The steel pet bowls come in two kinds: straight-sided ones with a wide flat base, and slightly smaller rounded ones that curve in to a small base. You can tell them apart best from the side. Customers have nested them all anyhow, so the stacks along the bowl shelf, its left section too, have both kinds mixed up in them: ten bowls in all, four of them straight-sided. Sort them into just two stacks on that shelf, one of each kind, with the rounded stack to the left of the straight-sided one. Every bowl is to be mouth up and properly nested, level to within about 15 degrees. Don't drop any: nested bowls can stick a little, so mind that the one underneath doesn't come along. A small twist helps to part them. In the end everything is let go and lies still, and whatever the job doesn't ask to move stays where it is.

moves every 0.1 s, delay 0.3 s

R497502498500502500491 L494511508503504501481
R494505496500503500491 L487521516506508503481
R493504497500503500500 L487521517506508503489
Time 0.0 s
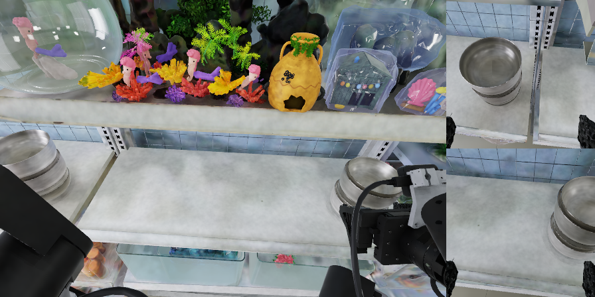C543 R561584304494554584600500507094 L393562313492556582600502508094

R488502499501499501491 L489521523508511503469
R483501502502497501492 L492519526509514503469
R482502503503498501500 L494525530509516501483
R484499503504498502500 L494521525508513501500
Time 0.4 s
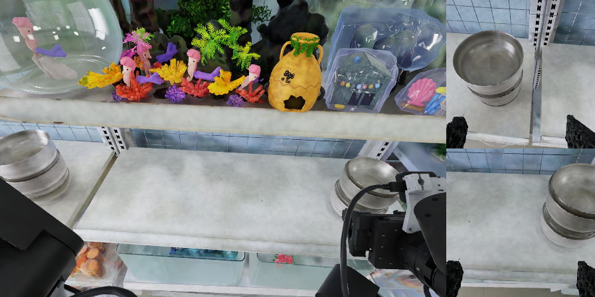C543 R561587302501557582600499499084 L390570315496556583600501505069

R481498508504495502491 L497518529506514500489
R480498512504494501491 L500514533504515500489
R482499513504495501495 L501515535502515498494
R485498518505495501491 L498508537499514500500
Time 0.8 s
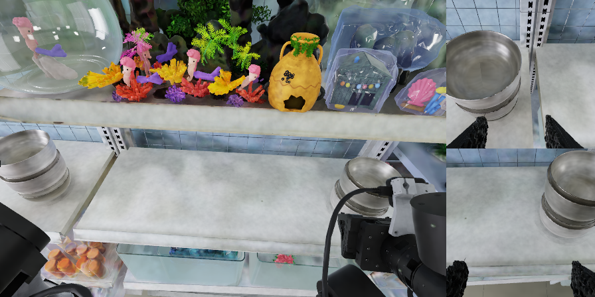C543 R559590301507559580600499493076 L387580322507553585600499493043

R485497523505493500491 L494497540497513504500
R488498535505493500487 L493491530498509506500
R492498545504495499491 L496493516499505505500
R491495539505494499495 L498497503
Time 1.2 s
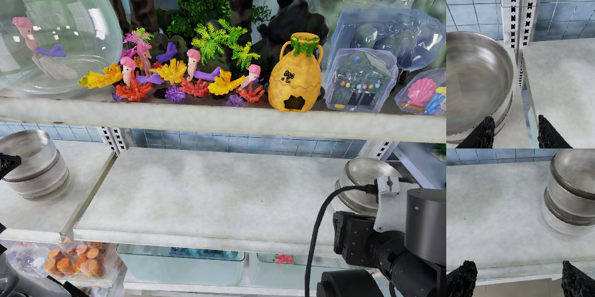C543 R557593303509561579599500489063 L388587333522554581597493478036

R497491529507495499491 L498497501
R511487519510501500491 L498496501
R516488515509497500487 L498496501
R503491515509482499491 L498496501
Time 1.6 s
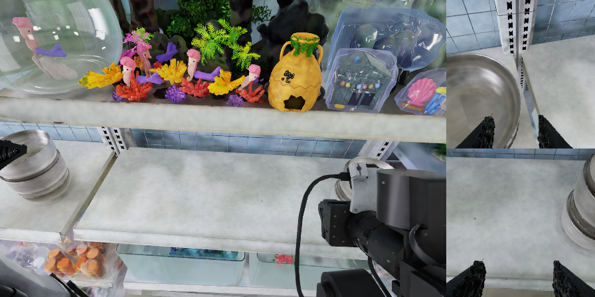C543 R553597312502564577600499498050 L387586339525556579596496472036

R498491518511468499495 L499498500
R497490519514459498500
R503486519518457498500
R509478518523459496500
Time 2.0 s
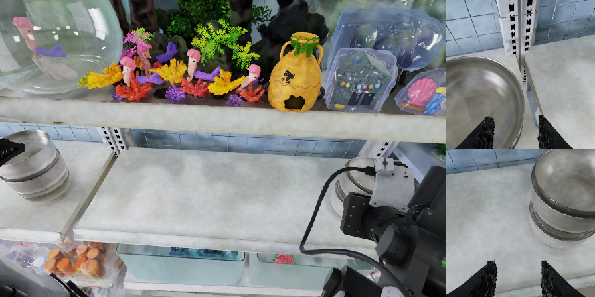C543 R564596314517562576598501478035 L386585339524556579596499472036

R510473516524466493500
R512474514524474492500
R509476512521480493500
R509477510518485496500
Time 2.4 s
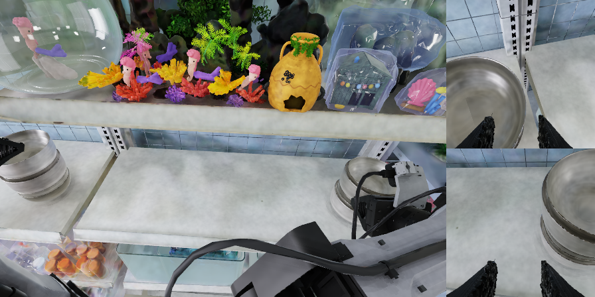C543 R570599317490561579599510506035 L386585339524556579596499471036

R509480508515489499500
R506481506513492501500
R503482506511495502500
R503482506509496503500
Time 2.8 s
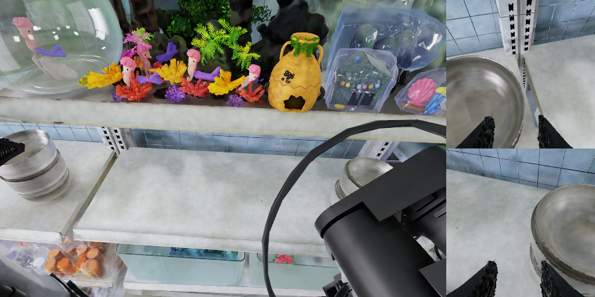C543 R577598321472549582595503531035 L386585339525556579596498471036

R503483506508498504500
R504484506508498505500
R503485505507498506500
R501484505507499507500
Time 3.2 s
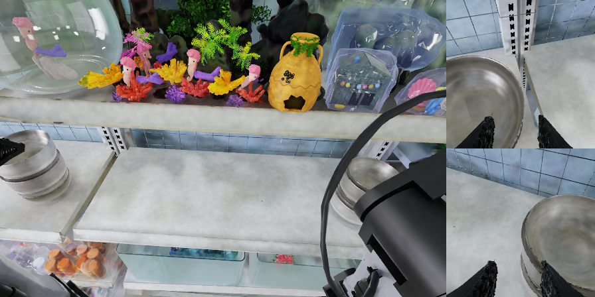C543 R580597322467546583593499537035 L386585339525556579596498471036

R499484504506500507500
R496484503506501507500
R496484503505501507500
R496484503505502507500
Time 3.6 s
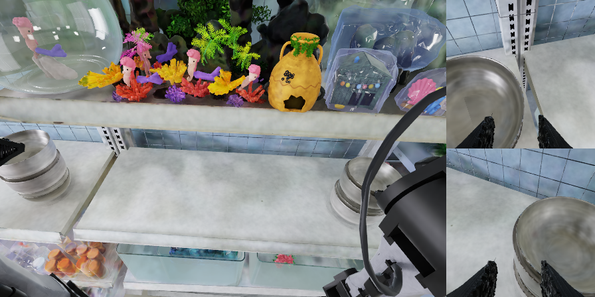C543 R583597323465544583591497541035 L386585339525556579596498471036

R497484503504502507500
R496487502504502507500
R496491501502501506500
R496495500501501505500
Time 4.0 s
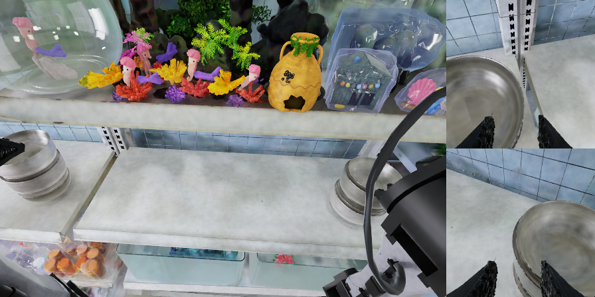C543 R583596323464542583591497541035 L386585339525556579596498471036

R498497500
hold
hold
hold
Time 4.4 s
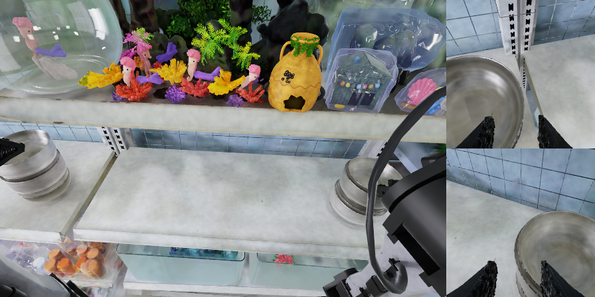C543 R582593324463538585592500540035 L386585339525556579596498471036

hold
R498503506497500498500 L504506508
R495505513494500497500 L508512516502500501500
R494507518492500495500 L509518519
R492510520491500495500 L509521520502499503500
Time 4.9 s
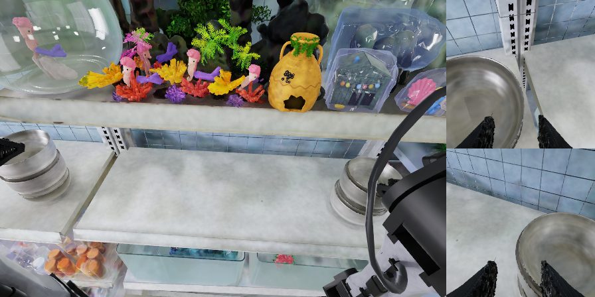C543 R582593324463537585592501539035 L386585339525556579596498471036

R496515519489502496500 L502518516503498504500
R499517519489503496500 L498516512503497505500
R502517517489503495500 L497514509502497505500
R503516516490504494500 L497514507502497505500
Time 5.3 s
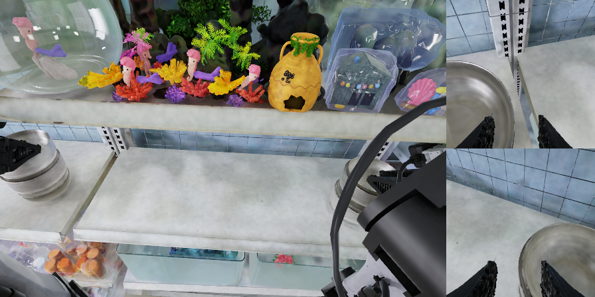C543 R578592329462542582591501541035 L390591344528555579595496469036

R505517512491504493500 L498510505501498504500
R506518509492504493500 L497507503501498504500
R507517506493503492500 L497503503501498504500
R507517505494502492500 L498504502500498503500
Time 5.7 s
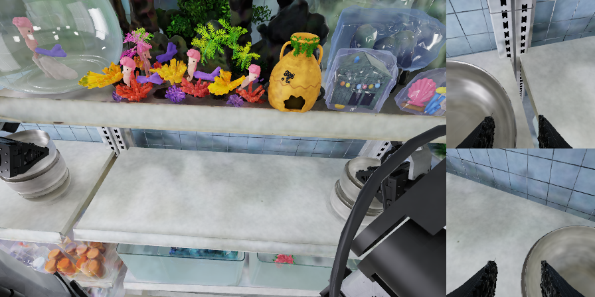C543 R576595334462550578591505542035 L390595346526554580596497470036

R506514504496502492500 L499504501
R506514504496502492500 L500505500
R505514505496501492500 L500503500
R505513505496501492500
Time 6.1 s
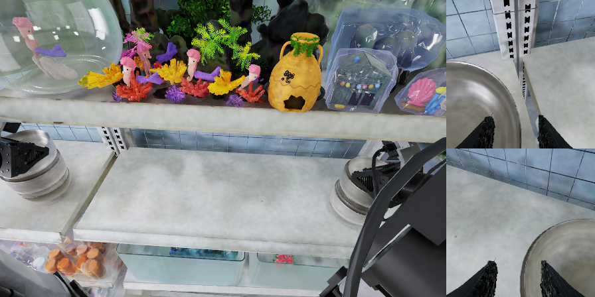C543 R575598335463556575591506540035 L390595347525554580596499471036

R505513505496501492500
R506512504497501493500
R506510504499501493500 L501499498
R507509503499501494500 L501499499
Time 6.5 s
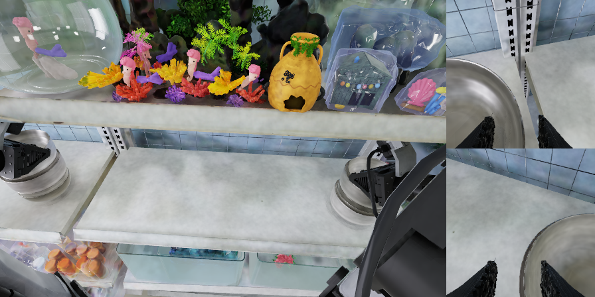C543 R575600335464559572591507540035 L390597347524555580596500472036

R506508503500501494500
R506507503500501494500
R506507503500501494500
R505505504500501494500
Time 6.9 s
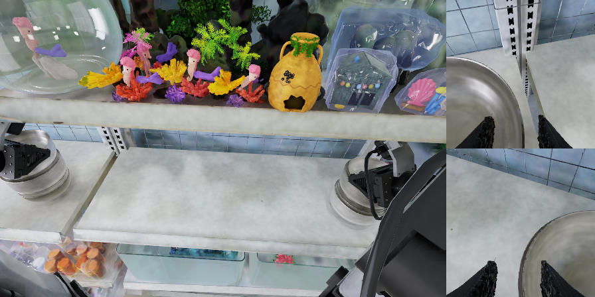C543 R575601335465561571592506540035 L390597347523555580596501473036

R505502504501501495500
R504499503501500496500
R503498501
R501498501
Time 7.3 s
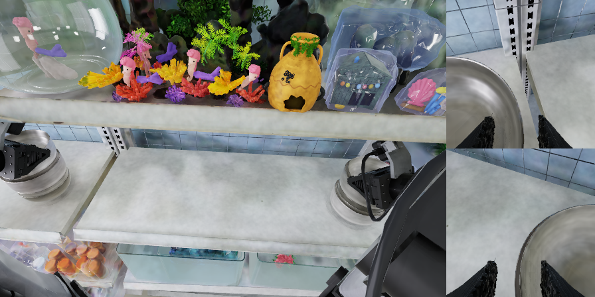C543 R576603336467562571592505539035 L390597347523555580596501473036

R500498500
R500498500
hold
hold
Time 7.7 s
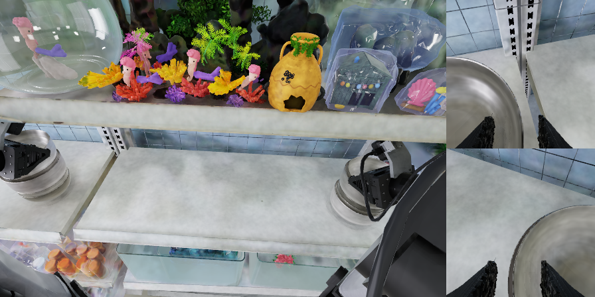C543 R577603336469563571592502539035 L390597347522555580596501473036

hold
R500498500 L501499500500501500465
R500497500 L501499500501501500465
R500497500 L501499500501501500486
R500497500 L500500499500500500495
R500497501501500500466 L500499500500500500495
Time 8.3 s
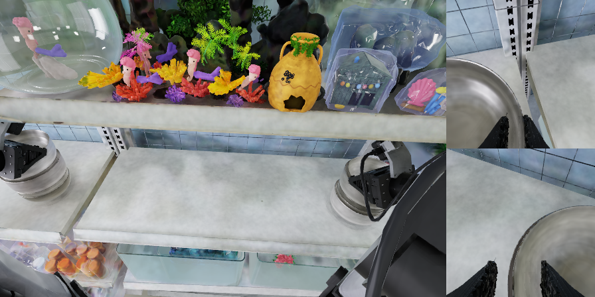C543 R577603336469563571592502539035 L390597347523555580596501473015

R500496501501500500466 L500499500500500500495
R500497501501500500487 L501499497500503500495
R500498500 L503498495500506499495
R500498500 L503497495500508499495
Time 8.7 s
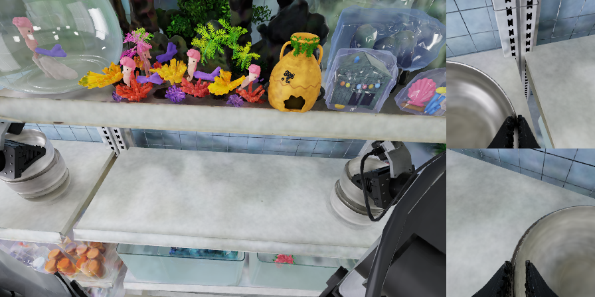C543 R577603336469563571592502539008 L390596347523555580596501472006

R500498500 L503495496500509499495
R499496499501498500498 L499495497501508498495
R497494497502494500498 L497495497501508497495
R498493497503493500498 L495488498502506498495
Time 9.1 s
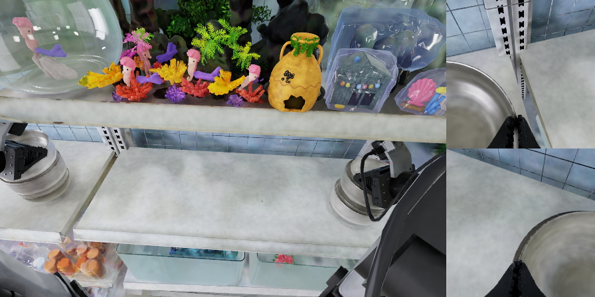C543 R577603336469563571592501539003 L392596346526556579595501469006

R498495497504492500498 L494482500502505499495
R498498498504494502498 L494482501503503499495
R497498498504494503498 L495487502503502498495
R498496499505493503498 L495494502502502498495
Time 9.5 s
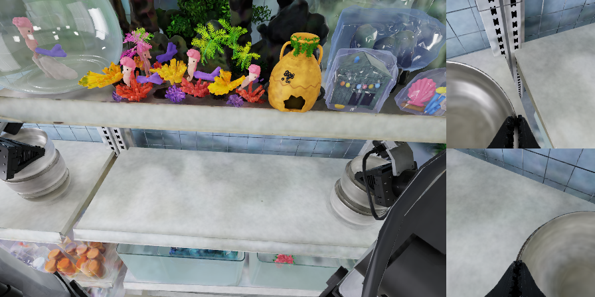C543 R577601336467563571591499543003 L391595345531557576592501462006

R500494500506493503498 L496497502502501498495
R500493500507494503498 L494497503503501498495
R498492501509495503498 L494496503503501499495
R497492501510496503498 L494496503503501499495
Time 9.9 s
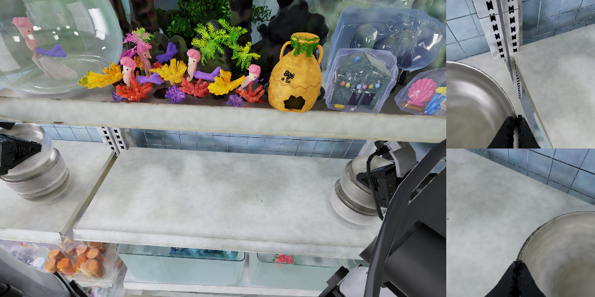C543 R577600335465562570589499546003 L391592345532557576592501461006

R497491502512497504498 L495496502
R497490502513497504498 L497497502
R497491502513498504498 L499498501
R495492501513498505498
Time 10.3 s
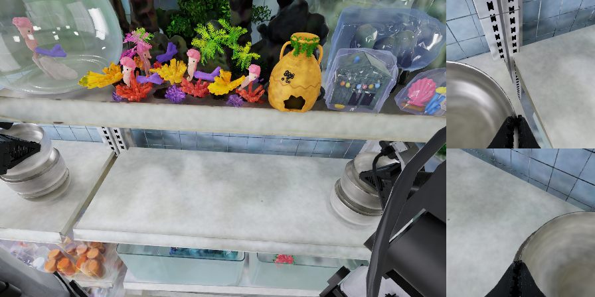C543 R578598335462558572587495550003 L390591345533556576592501460006

R495493501513498505498
R494494500514497505498
R494497499513498506498
R494499498511498507499
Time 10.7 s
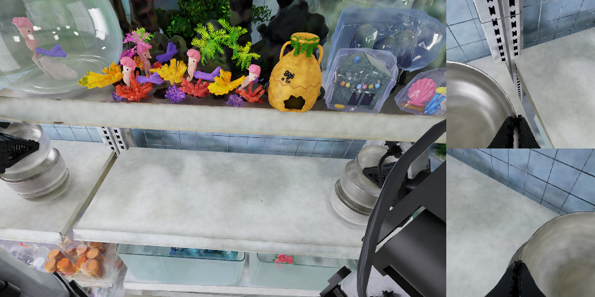C543 R578595335461551577586490550003 L390591345533554577591501459006

R494502498508499507499
R494502499506499507499
R494503499504499507499
R494503499503499507499
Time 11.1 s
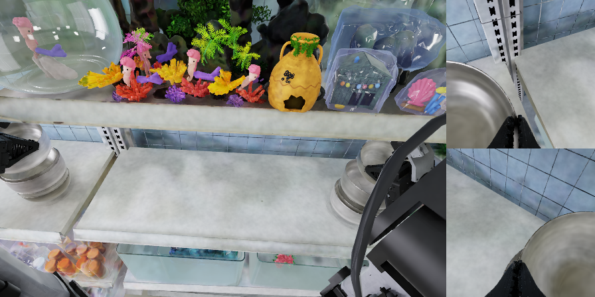C543 R579593335461544581585484550002 L390591345533554577591501460006

R495504499503500507499
R495504499502500506499
R497502499501500504499
hold
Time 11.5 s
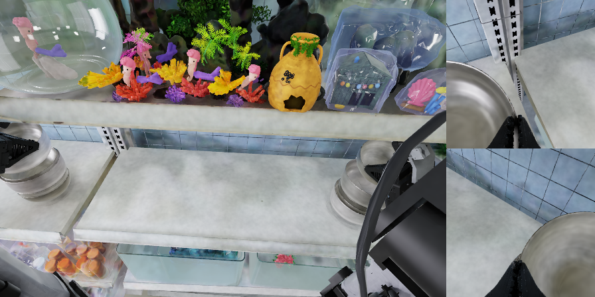C543 R578593335459541582585484550002 L390591345533554577591501460006

hold
hold
hold
hold
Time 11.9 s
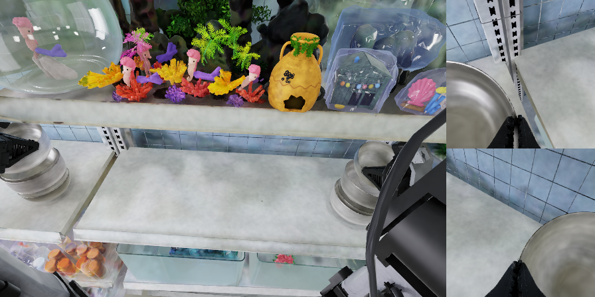C543 R577594335457538582586487550002 L390591345533554577591501460006

R499497502503500496499
R498495503507500492499
R495493504510500489499
R492490505512499487499
R490488506512499485499
R487488508512499485499
